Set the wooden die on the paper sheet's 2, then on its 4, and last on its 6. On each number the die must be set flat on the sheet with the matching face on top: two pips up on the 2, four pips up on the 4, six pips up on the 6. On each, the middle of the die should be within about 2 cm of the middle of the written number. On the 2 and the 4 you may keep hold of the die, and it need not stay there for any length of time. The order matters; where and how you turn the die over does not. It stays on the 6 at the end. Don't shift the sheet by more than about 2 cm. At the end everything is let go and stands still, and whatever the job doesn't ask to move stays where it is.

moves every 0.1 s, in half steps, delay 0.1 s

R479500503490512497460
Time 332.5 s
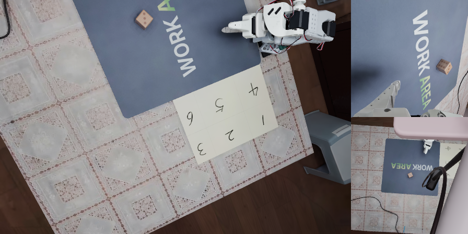C605 R556641284436577500576563516116

R457502506480526495460
R452506508478530491460
R450506507479532492469
R450504507478532494481
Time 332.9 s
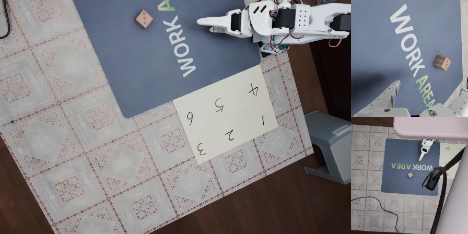C605 R546641285438579501579562495069

R449502509478532494491
R447502508479532492500
R447504508480532495500
R452504508482530496500
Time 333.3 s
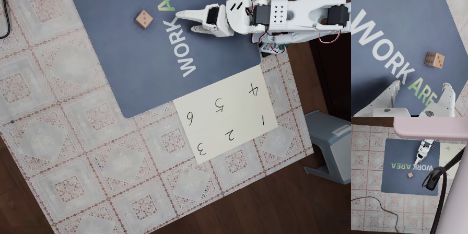C605 R535641286442582502577555468056

R461504508485524495500
R468502507488520497500
R484504506493514496500
R488504505494512495500
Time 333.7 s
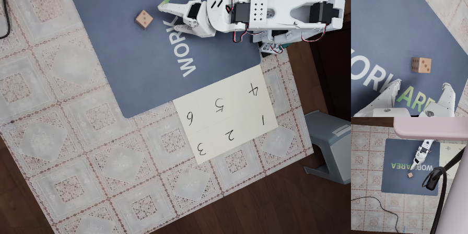C605 R526641286442582502571552452056

R487506505492514494500
R486504506493512496500
R488504505495512497500
R488504505493512496500
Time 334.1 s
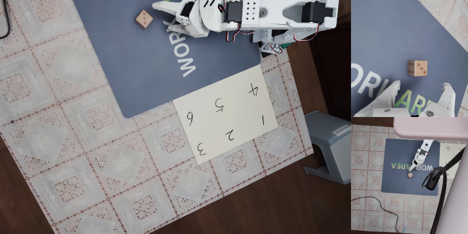C605 R523641287444583502569548446056

R490506506494512495500
R490506506495510496500
R495506506497508496500
R499504506497506496500
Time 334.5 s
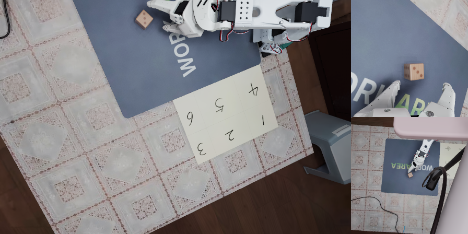C605 R520641287444583502566546441056

R504506506497504496500
R504506506
R505506504
R504504506
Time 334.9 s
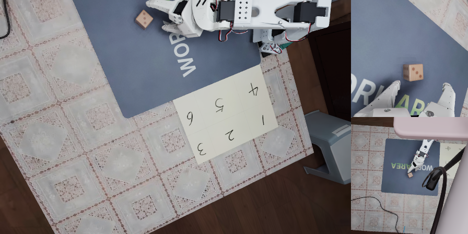C605 R520641287445583503566546440056

R501502503
hold
R502504501
hold
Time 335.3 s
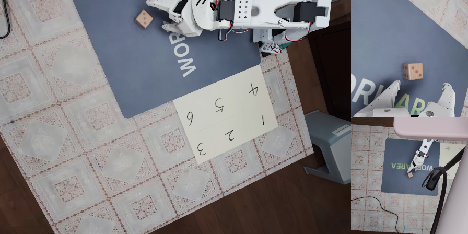C605 R520641287445583503565545439056

hold
R488502503500500487500
R473504505500500473500
R471514504501500480500
R480528504501500485500
R490530502501498485500
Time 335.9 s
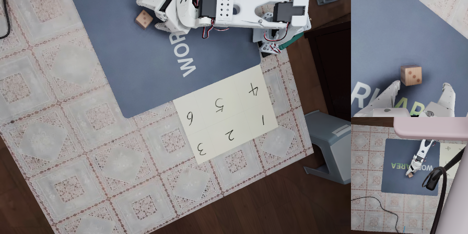C605 R516645288460591503571534439056

R490518502502498492500
R495516502501500494500
R496514503
R497514501
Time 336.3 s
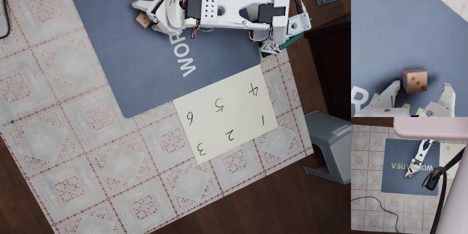C605 R515650289468595503574527438056

R497514501501500498500
R496512503500500496500
R496510503
R497508501
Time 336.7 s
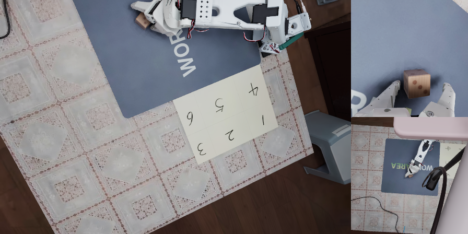C605 R515653289469595504574526438056

R497502501500498500464
R497500501500500500464
R497500501499500502475
R500500500500498500486
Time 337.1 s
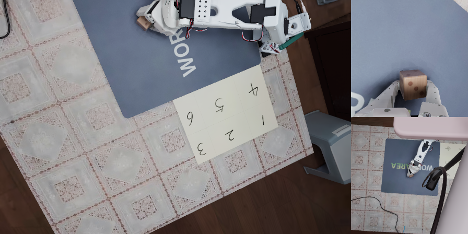C605 R514653289469595504574526438034

R500500500500498500486
R498500499500500500486
R498482499500502509490
R498464499500504518490
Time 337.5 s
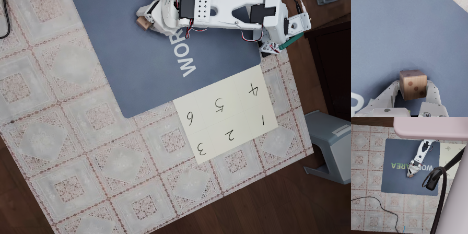C605 R515653289469595504574526438034

R502460492495512524490
R505464485490520526490
R508474475487518527490
R508478470486516529490
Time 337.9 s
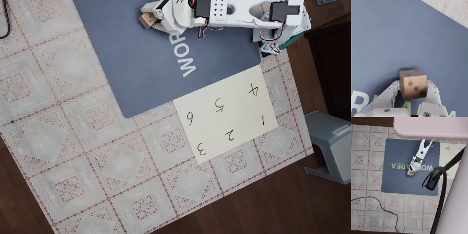C605 R515646289454589504560534427034

R511486463484512528490
R513490464482512527490
R515494460480508523490
R515494460478508527490
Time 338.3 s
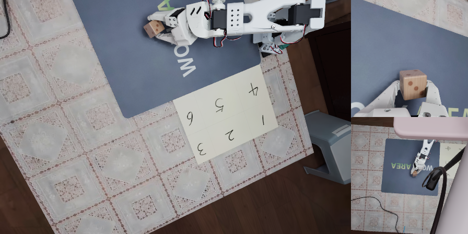C605 R518644283438578499544534417034

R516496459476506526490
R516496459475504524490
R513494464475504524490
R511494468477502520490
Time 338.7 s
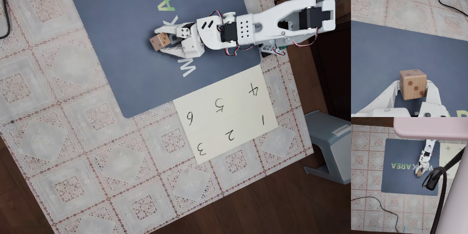C605 R521644276424565490533525409034

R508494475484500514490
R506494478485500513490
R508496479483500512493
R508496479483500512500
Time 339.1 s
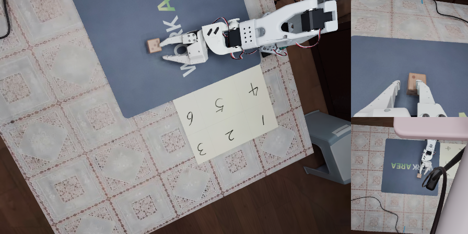C605 R522643272418554485528516405021

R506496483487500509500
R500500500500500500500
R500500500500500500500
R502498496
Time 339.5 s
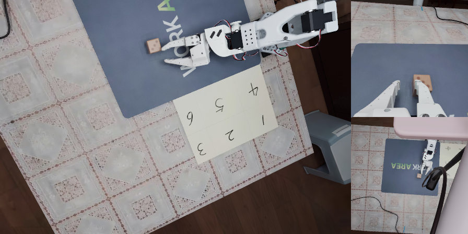C605 R523643270415550482527511404020

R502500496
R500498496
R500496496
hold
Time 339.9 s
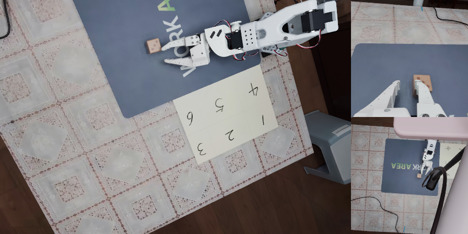C605 R523643270415549482527511404020

hold
R498496499504500487535
R497494501510500471535
R488486503510500471524
R486490506510500469508
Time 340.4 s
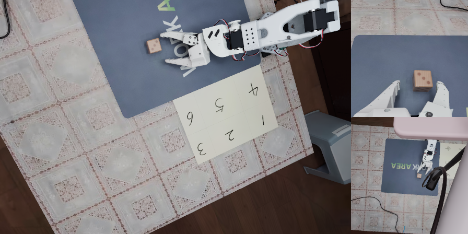C605 R523643270424562484528510405051

R483492507510500469500
R484498510509502469500
R486504511509502469500
R486508511510500467500
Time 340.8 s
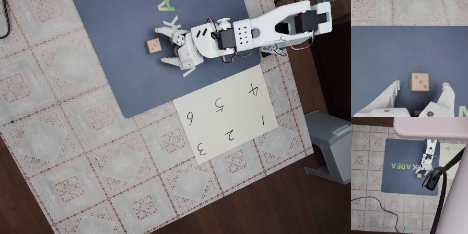C605 R520643271444582490531510405055

R491518509510500467500
R495526506509498469500
R498528504508500470500
R498522504504502478500
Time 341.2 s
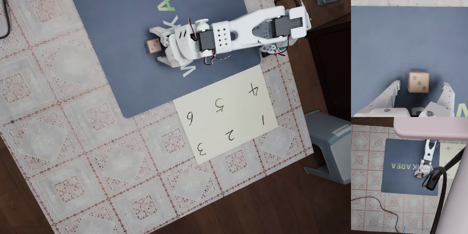C605 R519648272464593495533508406055

R498520504504500482500
R498510504503500490500
R497506505501502494500
R499510506502502492500
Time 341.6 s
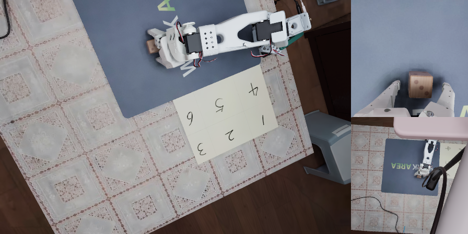C605 R519652272476597498534506406055

R498514508501502494500
R498512508501502494500
R498510508501502494500
R497504505501502498464
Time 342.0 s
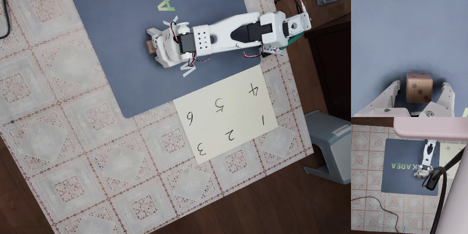C605 R519655273480598499533506406055

R499502506501502498464
R502504505501502498475
R503504504501500498491
R501502503501500498491
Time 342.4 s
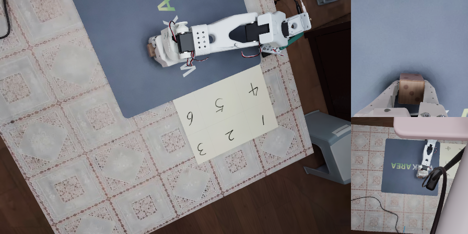C605 R519655273480598499533506406029

R503502504501500498491
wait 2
R501482503499500506490
R499466502497502514490
R495456496495502529490
R495454496491504536490
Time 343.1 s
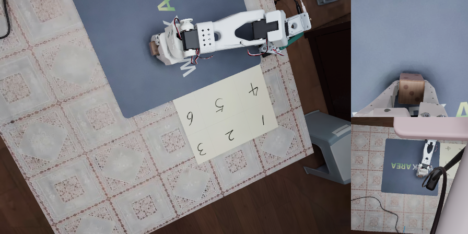C605 R519651274475597498532506405029

R504466493492504534490
R505474489490502533490
R508486484490500533490
R509490482490498535490
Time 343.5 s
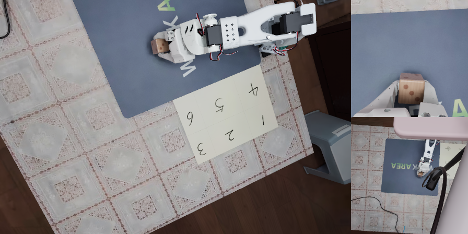C605 R520645274451587494526508404029

R512494479490496533490
R511492478488496534490
R505494485492498521490
R505494485493496519490
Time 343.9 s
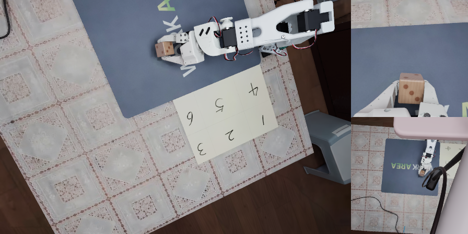C605 R522645272434574488525507403029

R505490480490496529490
R508494484492496521490
R506492483490496524490
R505490480486496533490
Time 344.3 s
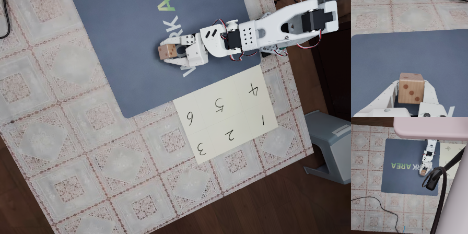C605 R523644270423562484524505403029

R505492485486496533490
R503494486485498531490
R503500488490498515490
R503498490497496505490
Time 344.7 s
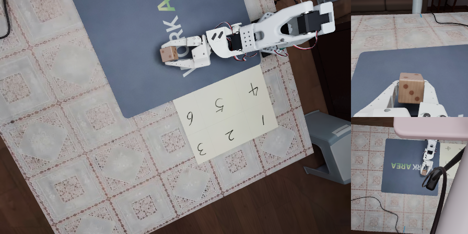C605 R523643269411541479524502403029

R500496491
R502496492
R502496492
R500496491
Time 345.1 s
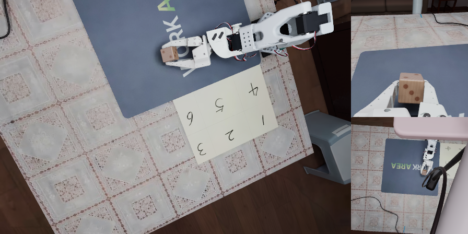C605 R524643269411541479524501403029

R499496493
R499496497
hold
hold
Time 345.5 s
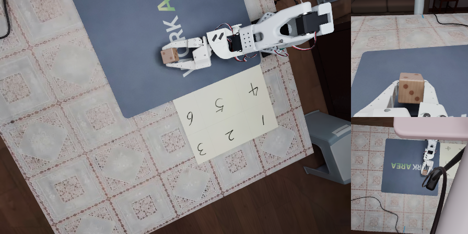C605 R524643268411540478525501403029

hold
R519504476499488502490
R539506452497476505490
R538508458498478504490
R539508461499478502490
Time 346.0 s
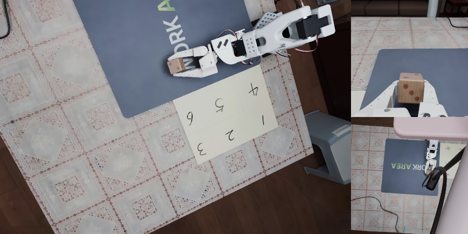C605 R529643260413536466537502407029

R545508453497474501490
R533506465497480501490
R533506465499480502490
R543506452499472502490
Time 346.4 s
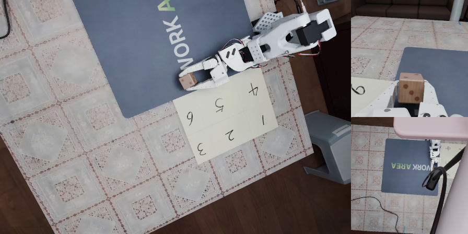C605 R536644252419534453551501414029

R534506467500480500490
R531504468500480500490
R544506455500472500490
R531504468498480499490
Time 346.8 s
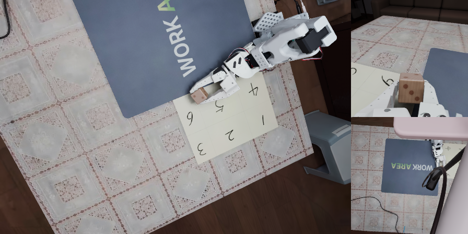C605 R546645242431532435568501427029

R530504470498482499490
R542504456497472501490
R529502468499480502490
R529500468497482501490
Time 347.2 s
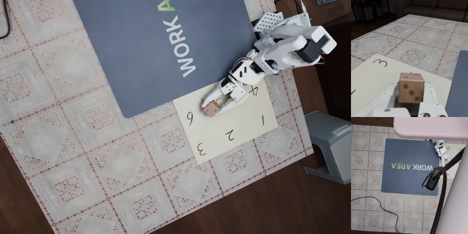C605 R553646235441532426579501438029

R541500453496474503490
R531500464496480503490
R530498466497482501490
R541500453497476501490
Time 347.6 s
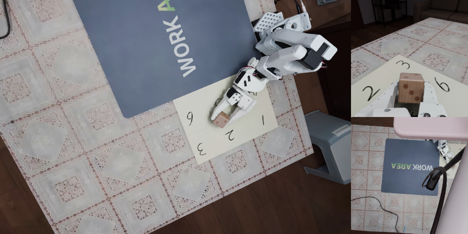C605 R560645228453529417587501451029

R533500460496480503490
R528508469497484501490
R529512468497484501490
R526510470497486501490
